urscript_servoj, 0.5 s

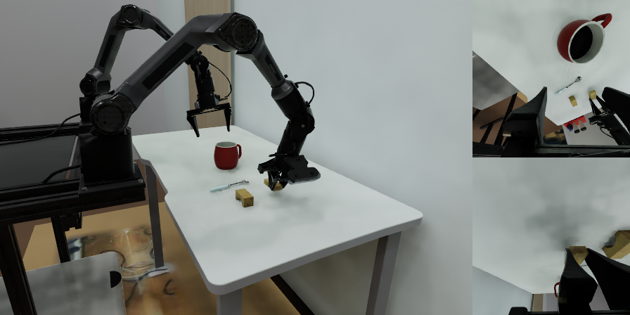R joints -4 141 -87 32 47 63, 419 -239 43, 0 38 -93, -100 6 2, 28. L joints -34 119 -76 -11 37 -88, 331 23 154, 9 -24 -97, 87 -45 19, 98. Camera -33 -897 389, 42 85 -32, 90 -44 0
servoj([-0.0653, 2.4584, -1.5130, 0.5656, 0.8154, 1.1072]) # right
rq_move(184) # right
servoj([-0.5906, 2.0830, -1.3265, -0.2006, 0.6392, -1.5385]) # left
rq_move(4) # left

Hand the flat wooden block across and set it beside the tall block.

servoj([-0.0739, 2.5400, -1.5578, 0.5719, 0.7822, 1.0662]) # right
rq_move(220) # right
servoj([-0.6027, 2.0701, -1.2998, -0.0768, 0.5904, -1.3412]) # left
rq_move(0) # left
